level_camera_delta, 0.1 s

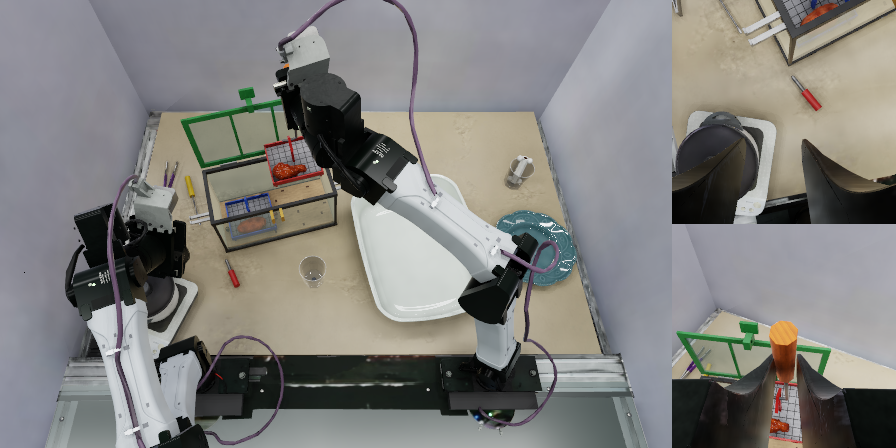R -74 527 545, -38 5 92, 92 -3 38, 16. L -308 755 344, 12 70 70, 98 1 -18, 45. Camera 976, 0 88 47, 100 0 0

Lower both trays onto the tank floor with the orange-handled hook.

R504490496501499502484 L500500500500500500501
